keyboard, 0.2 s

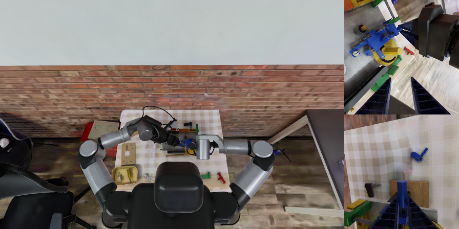R 202 1111 336, 24 92 33, 0 34 -94, 15. L 55 1010 299, 72 69 -7, 61 -68 -41, 33. Camera 1296, 0 89 45, 100 0 0

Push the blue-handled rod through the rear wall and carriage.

R> a3 x6 L> x1
